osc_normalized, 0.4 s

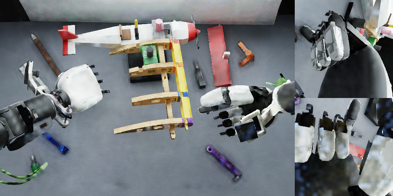R 460 -72 107, 41 91 -1, -3 3 100, 29, tips 38 99 69, 40 46 76, 25 72 4, 40 72 -9, 54 69 -26. L 524 233 11, -1 -2 -100, 57 -82 1, 28, tips 30 -95 69, 31 -43 70, 17 -69 6, 31 -69 -8, 46 -70 -20. Camera 169 52 745, 44 0 -90, 0 -100 0

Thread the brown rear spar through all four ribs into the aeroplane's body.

[0.000, 0.000, 0.000, 0.000, 0.000, 0.000, 0.29, 0.000, 0.000, 0.000, 0.000, 0.000, 0.000, 0.000, 0.000, 0.000, 0.000, 0.000, 0.000, 0.000, 0.000, 0.000, -0.002, -0.005, -0.032, 0.013, -0.009, -0.003, 1.00, 0.007, 0.051, -0.016, -0.003, -0.043, -0.019, 0.000, 0.000, 0.000, 0.000, 0.000, 0.000, 0.000, 0.000, 0.000]
